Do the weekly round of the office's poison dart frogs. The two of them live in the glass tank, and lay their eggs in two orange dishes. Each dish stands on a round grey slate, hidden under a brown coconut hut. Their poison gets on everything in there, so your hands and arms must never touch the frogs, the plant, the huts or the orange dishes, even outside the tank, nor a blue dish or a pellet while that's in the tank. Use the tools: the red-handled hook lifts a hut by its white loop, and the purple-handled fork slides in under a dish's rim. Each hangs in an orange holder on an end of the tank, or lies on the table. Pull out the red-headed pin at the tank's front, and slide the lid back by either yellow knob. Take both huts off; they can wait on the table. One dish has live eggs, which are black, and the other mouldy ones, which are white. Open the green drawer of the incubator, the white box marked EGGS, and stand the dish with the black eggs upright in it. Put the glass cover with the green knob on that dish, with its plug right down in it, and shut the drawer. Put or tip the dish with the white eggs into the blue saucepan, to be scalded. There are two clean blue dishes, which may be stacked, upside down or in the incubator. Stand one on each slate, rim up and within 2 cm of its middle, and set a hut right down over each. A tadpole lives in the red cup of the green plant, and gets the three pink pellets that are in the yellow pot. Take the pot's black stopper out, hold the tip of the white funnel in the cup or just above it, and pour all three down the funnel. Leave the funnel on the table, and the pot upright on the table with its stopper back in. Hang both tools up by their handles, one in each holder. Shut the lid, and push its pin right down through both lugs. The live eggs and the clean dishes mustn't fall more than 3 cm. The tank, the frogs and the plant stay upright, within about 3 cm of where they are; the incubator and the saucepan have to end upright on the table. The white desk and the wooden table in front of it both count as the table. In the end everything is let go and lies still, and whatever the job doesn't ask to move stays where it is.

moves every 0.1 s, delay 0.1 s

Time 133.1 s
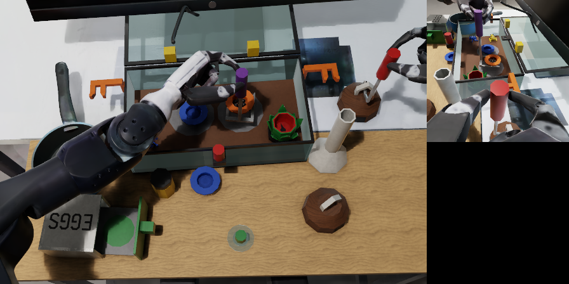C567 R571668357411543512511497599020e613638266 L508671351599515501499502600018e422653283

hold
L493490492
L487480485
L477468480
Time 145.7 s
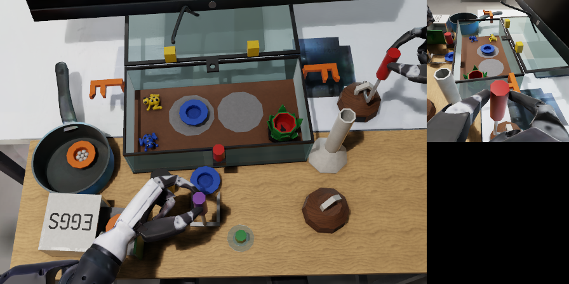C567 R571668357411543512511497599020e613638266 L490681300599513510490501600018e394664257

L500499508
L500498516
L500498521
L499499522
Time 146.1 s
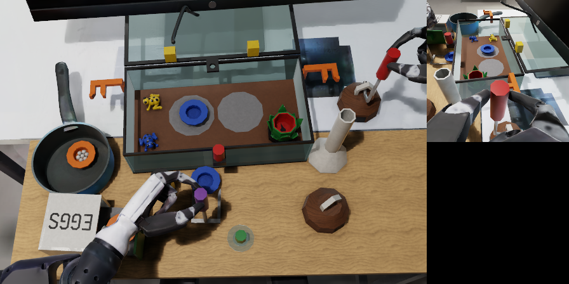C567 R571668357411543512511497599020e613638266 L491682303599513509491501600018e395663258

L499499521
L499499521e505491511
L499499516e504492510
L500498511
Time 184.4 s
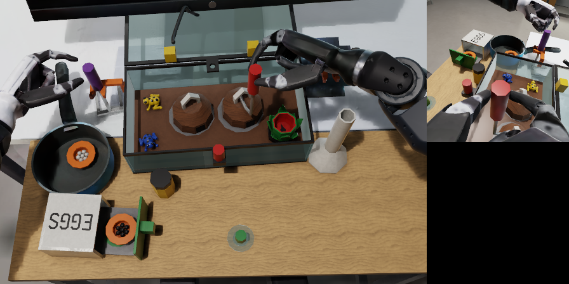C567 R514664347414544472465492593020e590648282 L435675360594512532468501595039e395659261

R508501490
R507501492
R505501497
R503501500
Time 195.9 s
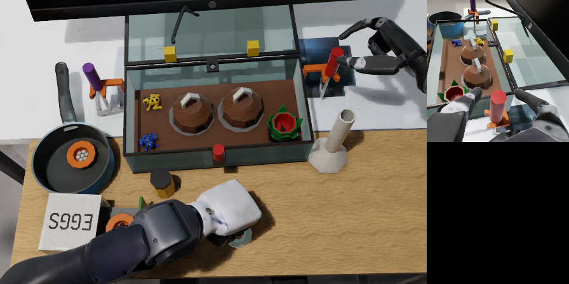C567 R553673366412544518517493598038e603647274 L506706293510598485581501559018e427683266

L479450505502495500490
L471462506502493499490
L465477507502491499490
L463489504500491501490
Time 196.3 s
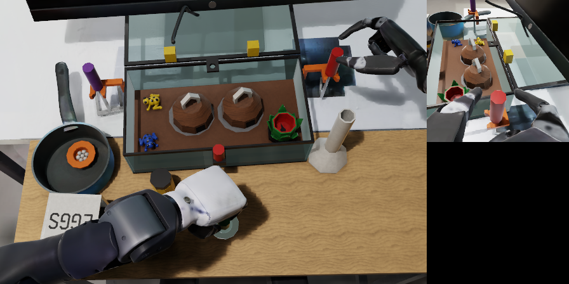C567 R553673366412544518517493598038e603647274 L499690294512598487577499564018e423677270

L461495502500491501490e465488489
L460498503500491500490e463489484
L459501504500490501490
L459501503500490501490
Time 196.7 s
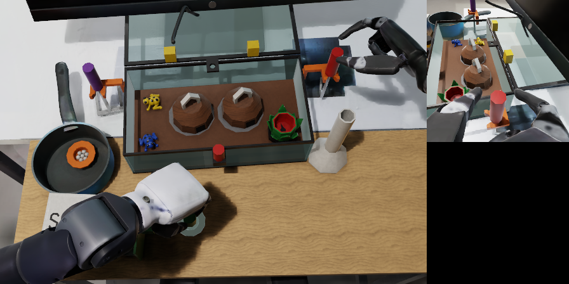C567 R553673366412544518517493598038e603647274 L485688295513598488569500572018e411673265

L459500502500490500490
L460501503500490500490
L460503503500490500490
L460504502500490500490
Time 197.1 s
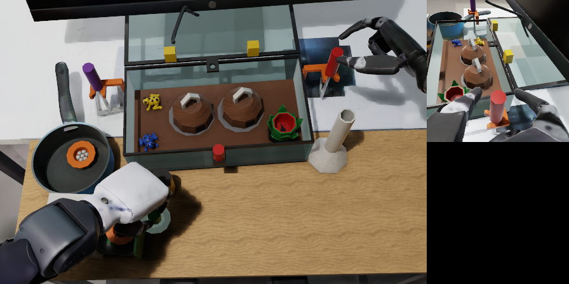C567 R553673366412544518517493598038e603647274 L470688296515598490559500580018e400671257

L459505502500490501490
L463514502500491501490
L468522501500493501490
L477520499498495501490
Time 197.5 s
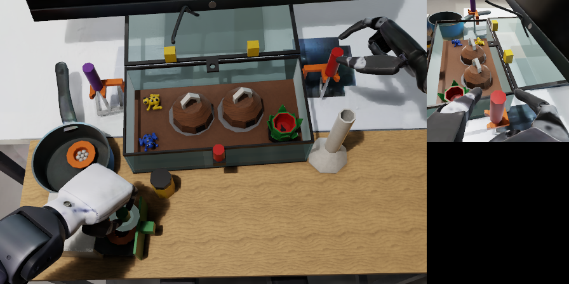C567 R553673366412544518517493598038e603647274 L457691297516598493550498586018e392671247

L488520498498497501490
L497519500e506516488
L500519499e508518489
L502514498
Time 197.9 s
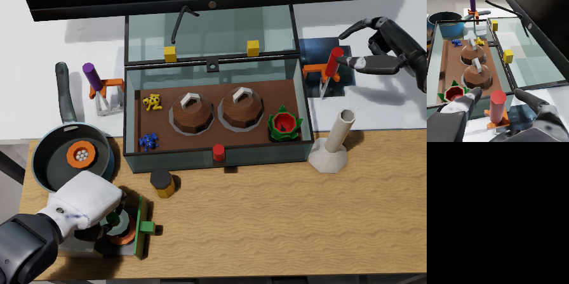C567 R553673366412544518517493598038e603647274 L453699297515599492548500588018e390674240

L500511499
L499509501
L500509501
L500509500e507511494
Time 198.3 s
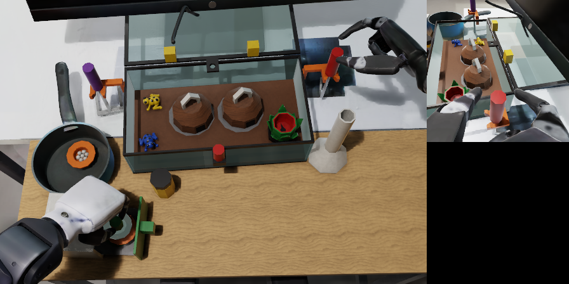C567 R553673366412544518517493598038e603647274 L453703297515599492547500588018e392677238

L500509500e507512493
L501509500
L499508500
L499505500
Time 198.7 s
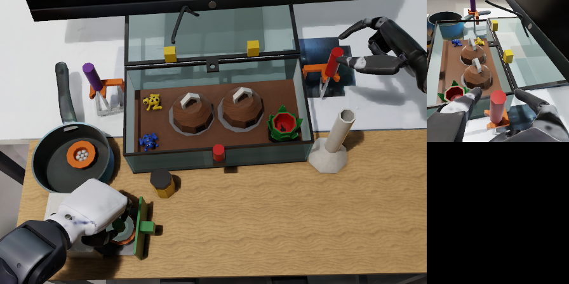C567 R553673366412544518517493598039e603647274 L453706297515599491548500588018e394680236

L499502501
hold
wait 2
L499503502501500499490
L499506502502500499490
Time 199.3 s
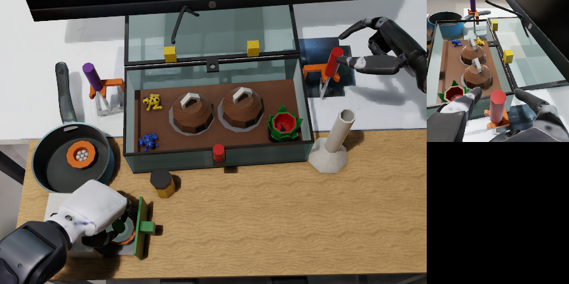C567 R553673366412544518517493598039e603647274 L453707297515598492547500588018e394681235

L498506501
L499504500
L500502500e505507496
L500504500e506508495
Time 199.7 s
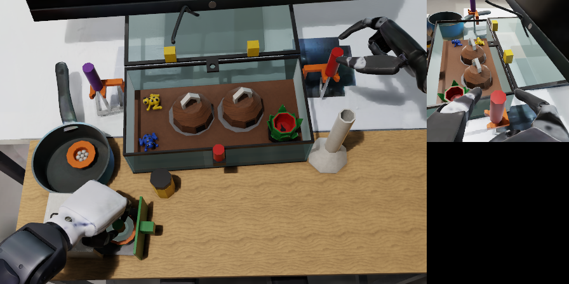C567 R553673366412544518517493598039e603647274 L453708297516599493547498588018e394682234

L501507499
L500507500
L499504500
hold
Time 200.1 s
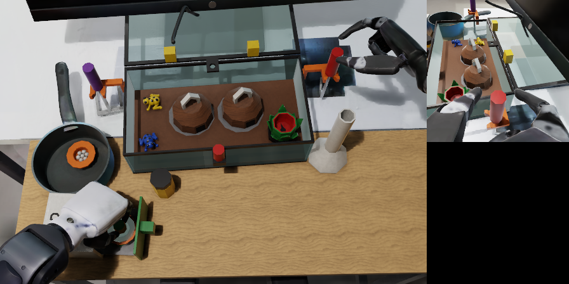C567 R553673366412544518517493598039e603647274 L453710297516598493547499588018e395684233

hold
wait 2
R499487500500500501511 L500501500500500500524
R500474500500500501511 L500501500500500500524
R506463495501499502507 L500500500500500500515
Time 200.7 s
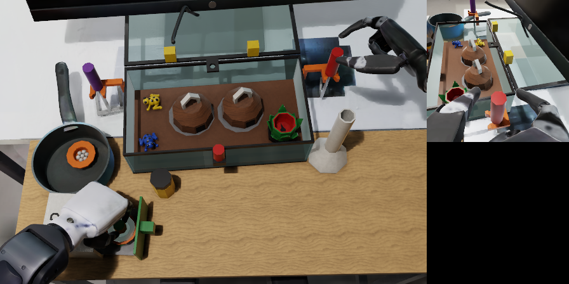C567 R553669366412544518517495598045e604645273 L453710297516598493547499588030e395684233

R512460491501499504505 L500500500500500500505
R515467491501499503500
R522482484500499504500
R526492477500498506500
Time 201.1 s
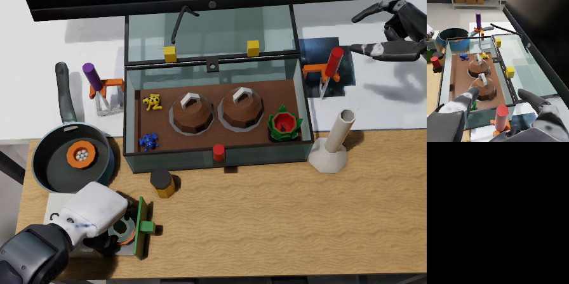C567 R556657363409539516515495599046e609640270 L453711297516598493547499588031e395684233

R530500475499498506500
R521505470498498506500 L499489501
R511504464498498507500 L497478501e498494507
R504504465499498507500 L497474503e496492509
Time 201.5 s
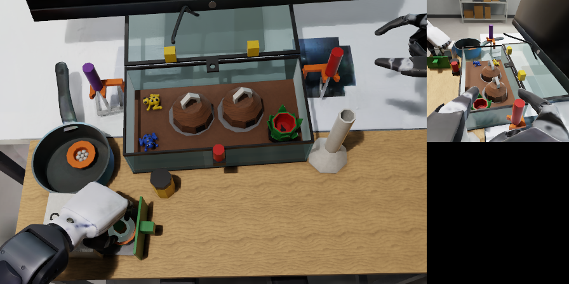C567 R563655352405530511511497599046e616640262 L453709297516598492547499588031e395683233

R499511468499499506500 L501470505503500500500
R492517468498499506500 L505467503503501500500
R488518470498498506500 L508467503503502500500
R493528481498498504500 L519478506505503500500
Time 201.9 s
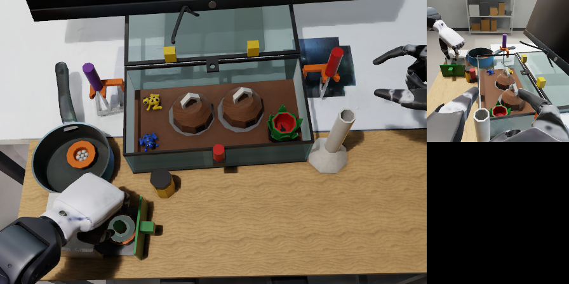C567 R560658340403521508508499600046e622643253 L454699298516599494548498588031e395681238

R498536490 L530487507507505499500
R499542495 L539494505507507498500e521508520
R496529496e493527496 L527497501504504499500
R498529498e491530496 L526501502504504499500
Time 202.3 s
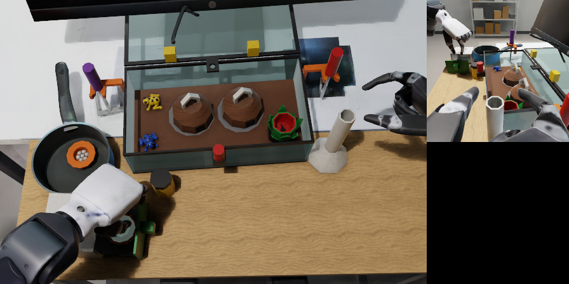C567 R559668336402519507507499600046e621649251 L463694300516599501552490585031e400682245

R499535498499500502500 L531505505506505499500
R498541498 L536508504506506499500
R497541498 L525514501503505499500
R497534498 L514517499
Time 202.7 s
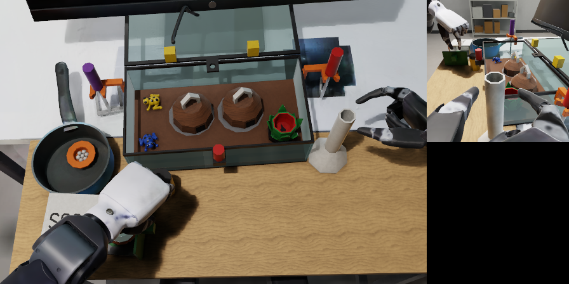C567 R559680336402518507507500600046e618659250 L473696302517598509557483580031e407686247

R498529498e484529497 L505519498e510515487
R497524498e484529496 L503517497e509514487
R498518499499500503500 L504512498
R498517499 L501510499
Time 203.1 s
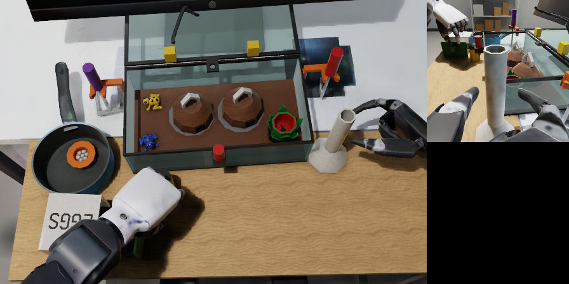C567 R559689335402519506507500600046e613667249 L476702302517598508559483579031e410690244

R499513500 L500510500
R498510500e490515497 L500510499
R498509500e489517496 L500509499
R498510500 L501509498
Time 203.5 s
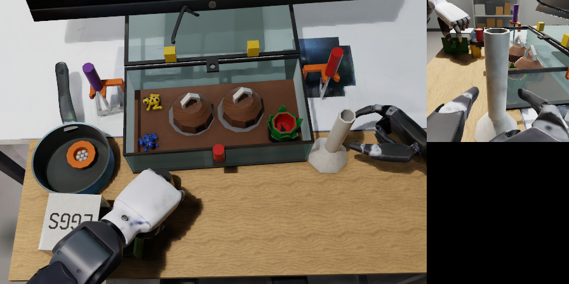C567 R559693335402518506506499600046e610672249 L476705302517598509558483580031e411692242

R498512499 L500509499e504507492
R499510499 L501509498e505507492
R499506499 L501505499
R499503499e495508497
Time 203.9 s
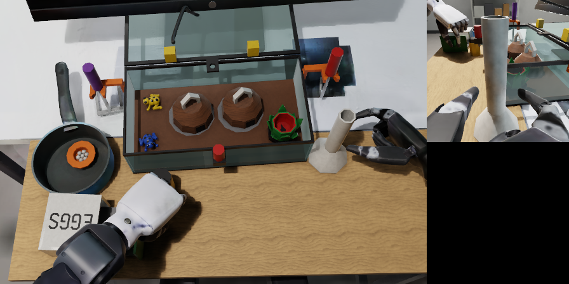C567 R559697336402517506506501600046e607675249 L476709302517598508559483579031e412693240

R499501499e496507497
R499501499
R498503499
R499503499
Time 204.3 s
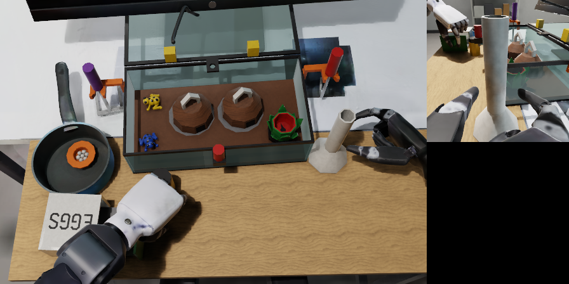C567 R559697335402517506506500600046e606676248 L476709302517598508558483579031e412693240

hold
hold
hold
hold
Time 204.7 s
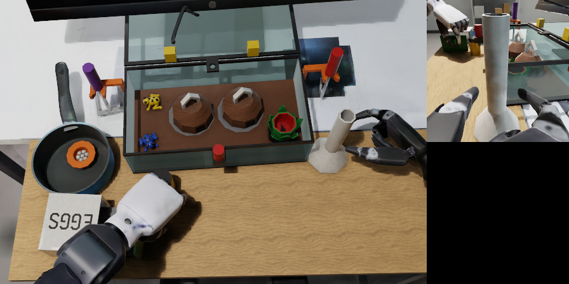C567 R558697335402517506506500600046e606677248 L476709302517598508558483579032e411693240

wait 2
L493500501
L486500502
L477500501
L471501501
L467501502
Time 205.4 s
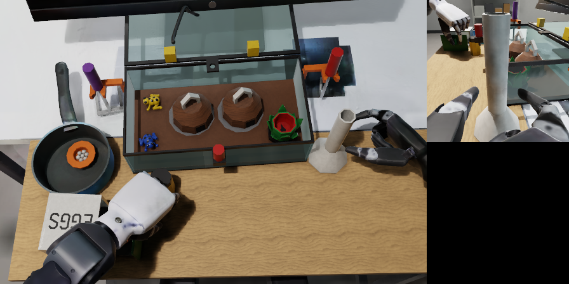C567 R558697335402517506506500600046e606677248 L472708302518598509559482579032e408692238

L468502502
L476502501
L480502501
L483502500
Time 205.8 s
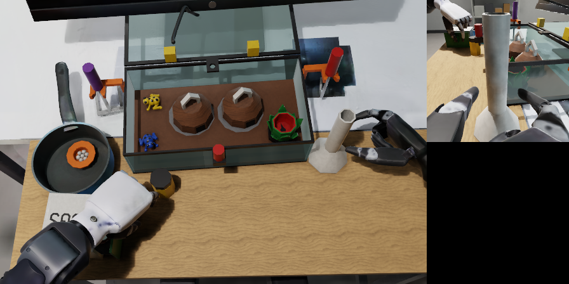C567 R558697335402517506506500600046e606677248 L463708303518598509559482579032e401688235

L483502500
L485502500
L489502500
L490502500
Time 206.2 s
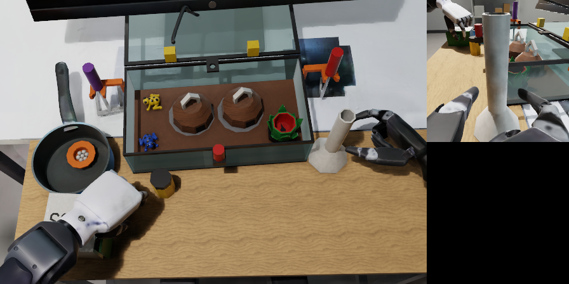C567 R558697335402517506506500600047e606677248 L459708303518598509559482579032e398686233

L490502500
L488502500
L488501500
L490502499
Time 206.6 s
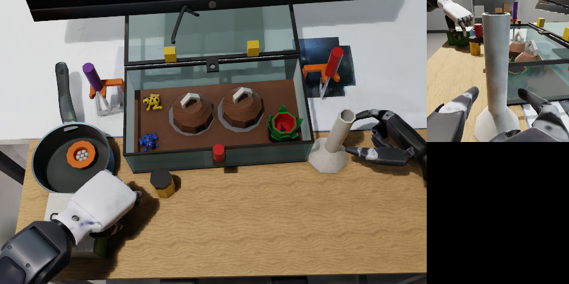C567 R558697335402517506506500600047e606677248 L457708303519598509559481579032e397685232

L492502500
L492502500
L492502500
L492502500
L492502500
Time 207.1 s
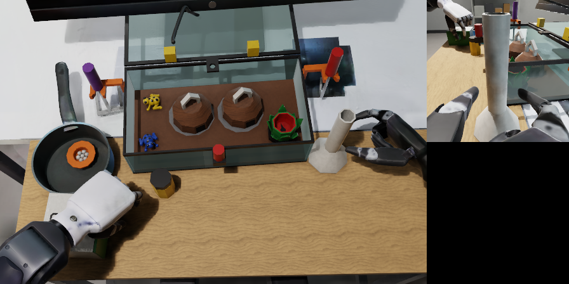C567 R558697335402517506506500600047e606677248 L457708303520598509559481578032e396685232

L493502501
L493502501
L493502501
L505497500
L517493500500498502500
L521476505501502503526
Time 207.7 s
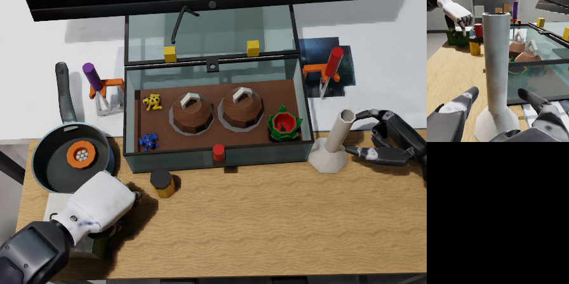C567 R558697335402517506506500600047e606677248 L456708303516598508557484581032e397684235

L522460509502506504526
L521456520504508508513
L522461527505510511505
L523478526504510511500
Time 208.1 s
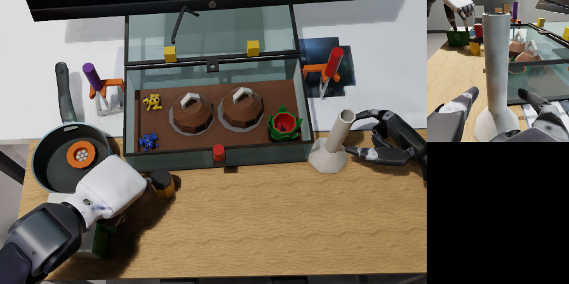C567 R558697335402517506506500600047e606677248 L461697307507599508563489577053e400681246

L519491523504509510500e509476537
L516500516502507508500e505479527
L510500512502505506500
L506500510502503504500
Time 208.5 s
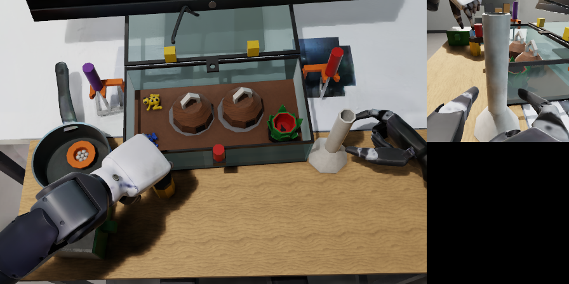C567 R558697335402517506506500600047e606677248 L468695314496599511572496569054e404674259

L507504507501503503500
L507505505501503503500e502491509
L508504504501503502500e501490509
L506503504501502503500
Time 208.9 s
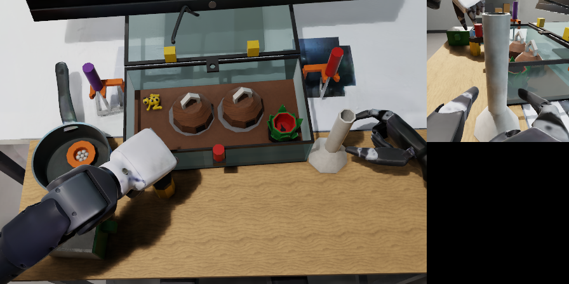C567 R558697335402517506506500600047e606677248 L470696317492599512574498567054e405671262

L504503505501502503500
L505503504
L505502502
L505500500
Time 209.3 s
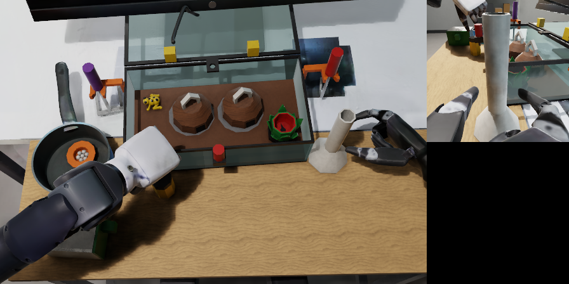C567 R558697335402517506506500600047e606677248 L470698319489598513575500566054e406670264

L504500499e500496504
L504500499
L503499500
L502498500
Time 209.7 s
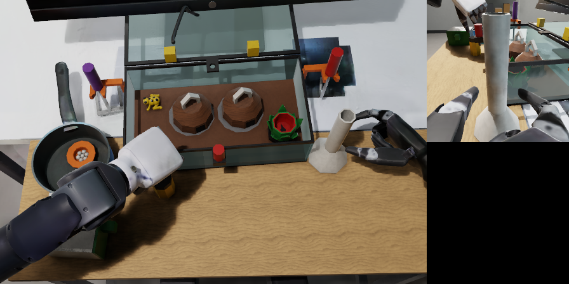C567 R558697335402517506506500600047e606677248 L471698319489598514576500565054e406669265

hold
hold
hold
hold
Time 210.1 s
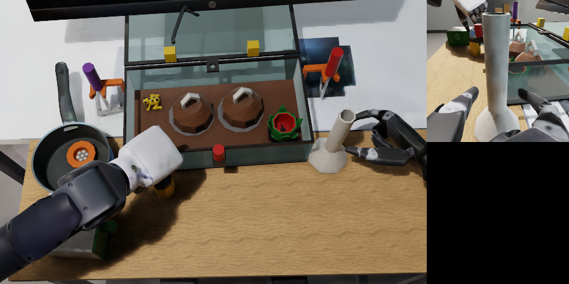C567 R558697335402517506506500600047e606677248 L471698319489598514576500565054e406669265

L500508500
L499516500499500501500
L498521499
L499521499
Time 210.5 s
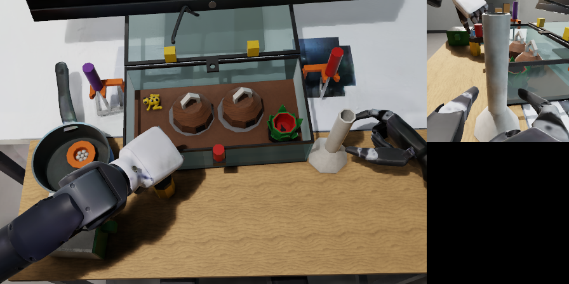C567 R558697335402517506506500600047e606677248 L471700320489598514576500566054e406670264

L501513499
L501507498
L501502499
L501502499500501500460
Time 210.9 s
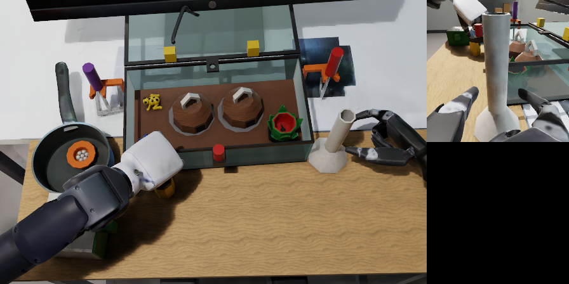C567 R558697335402517506506500600047e606677248 L470704320488598513575501566054e406672263

L501501499500501500460
L501502499500500500467
L500501500500500500468
L500501499500500500468
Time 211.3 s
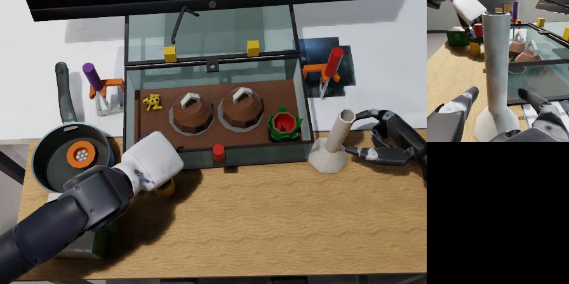C567 R558697335402517506506500600047e606677248 L470704320488598513576500565036e406672263

L499489500
L499476500
L499479502
L499486505
